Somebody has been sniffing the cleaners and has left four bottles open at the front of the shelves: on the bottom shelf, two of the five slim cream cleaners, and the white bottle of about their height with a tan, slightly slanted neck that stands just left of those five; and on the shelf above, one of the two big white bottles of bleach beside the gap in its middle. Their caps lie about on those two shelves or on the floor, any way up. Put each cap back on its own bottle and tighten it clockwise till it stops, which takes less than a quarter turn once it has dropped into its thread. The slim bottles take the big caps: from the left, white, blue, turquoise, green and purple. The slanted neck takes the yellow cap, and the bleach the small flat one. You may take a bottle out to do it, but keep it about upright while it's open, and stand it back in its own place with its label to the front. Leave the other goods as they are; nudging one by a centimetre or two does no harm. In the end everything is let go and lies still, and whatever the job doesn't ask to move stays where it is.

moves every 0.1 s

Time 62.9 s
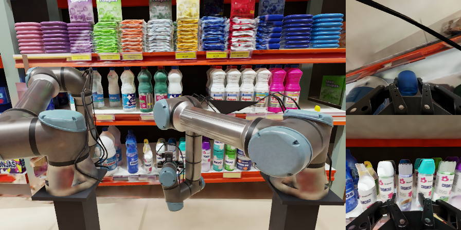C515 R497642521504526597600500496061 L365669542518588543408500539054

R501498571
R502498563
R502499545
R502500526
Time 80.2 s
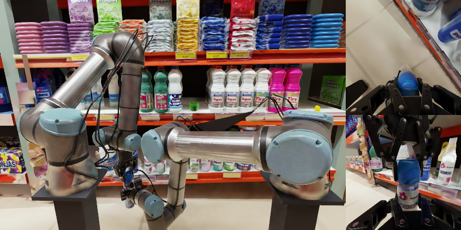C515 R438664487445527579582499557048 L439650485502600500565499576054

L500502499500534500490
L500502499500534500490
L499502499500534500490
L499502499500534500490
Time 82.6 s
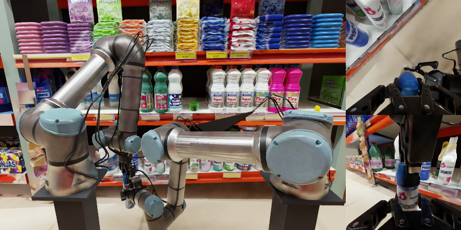C515 R438664487445527579582499557047 L440653485503600499566497425054

R501497499 L498501499500534500490
R501497499 L498501499500534500490
R500497500 L498501499501538500490
R501498499 L498501499501546500490
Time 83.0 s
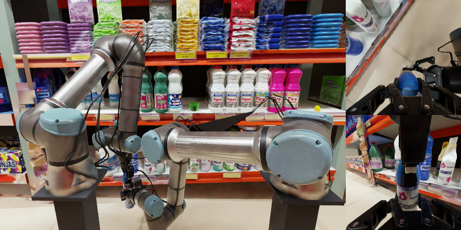C515 R438664487445527579582499557047 L440652485503600498550497414054

R501498499 L498502499501547500490
R501498499 L498502499500543500490
R500498499 L498503499500539500490
R500498500 L500500500500500500490
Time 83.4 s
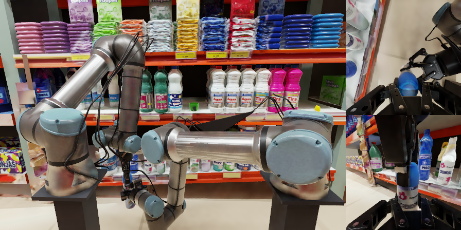C515 R438664487445527579582499557048 L440653485503600498516498401054

R500498500 L500500500500500500490
R499498500 L501499500500493500490
R499498500 L501498500500496500490
R499498500 L500497500
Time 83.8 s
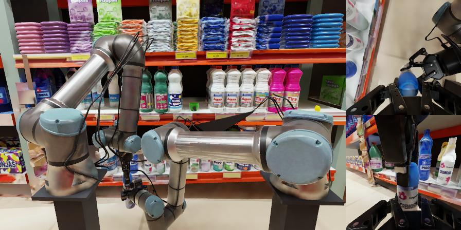C515 R438664487445527579582500557048 L440652485503600498519498402053

L500496500
L499496499
L499496499
L498497499
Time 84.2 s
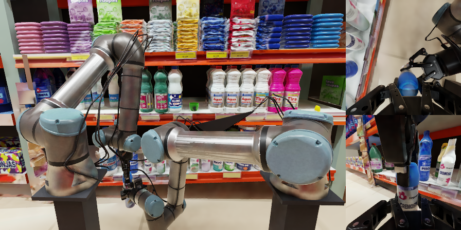C515 R438663487445526580582500557048 L440651485502600498519498402053

R500502499 L498498499
R500503499 L498499499500504500490
R500503499 L499500499500508500490
R501504499 L499500499500512500490
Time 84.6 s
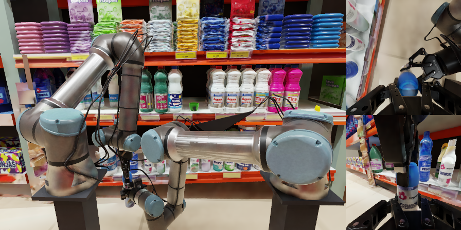C515 R438663487445526580582500557048 L439651485502600499516498401053

R501504499 L499501499500514500490
R501504499 L499501500500515499490
R501504499 L500500500500500500490
R501504499 L500500500500500500490
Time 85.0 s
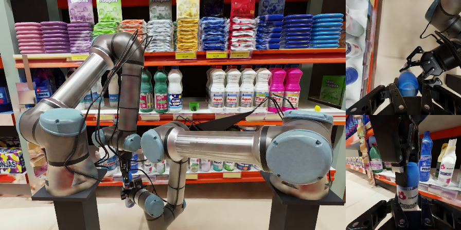C515 R438663487445526580582500557048 L439651485503600498507498400053

R501503499
R501503499
R501503499
R501503499 L500499500
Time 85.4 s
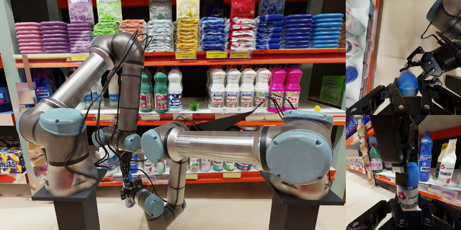C515 R438663487445526580582500557048 L439651485502600498509498400053

R501503499 L500498500
R501503499 L500497500
R501503499 L500497500
R501504499 L500497500
R501505499 L500497500
R501505499 L500500500
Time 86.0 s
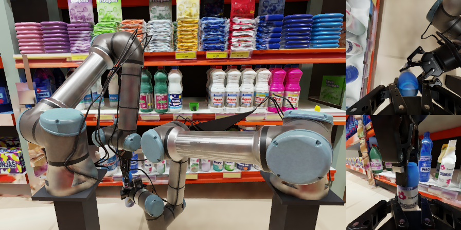C515 R437662487445525580582500557048 L439651485502600498509498400053

R501505499
R502506499
R502506499
R502506499
R502506499
R502506499 L500500500500500500523
R502506499 L500500500500500500523
R502506499 L500500500500500500523
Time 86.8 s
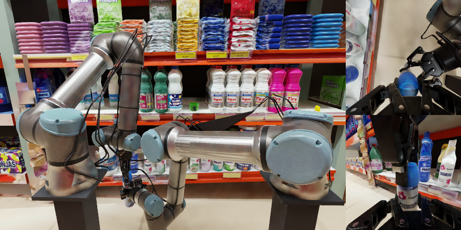C515 R437662487445525580582500557048 L439651485502600499509498400055

R502505499 L500500500500500500523
R502504499 L500480500500500500520
R501502499 L500460500500500500505
R501502499 L499441500
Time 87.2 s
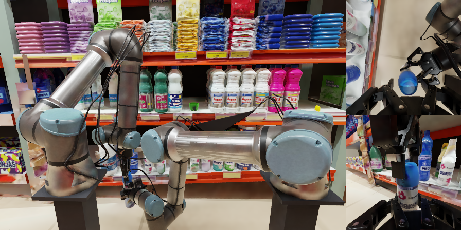C515 R438663487445526579582500557048 L439647485502600499509498400076

R501502499 L499429500
L499428499
L499430499
L498448499
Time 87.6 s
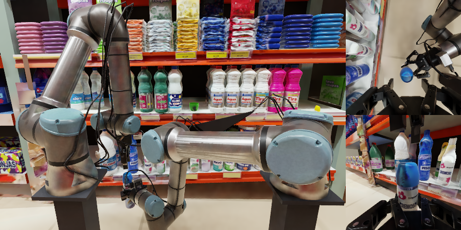C515 R438664487445526579582500557048 L440630485502600499509498400076

L498465499
L498480499
L499490499
L499496499
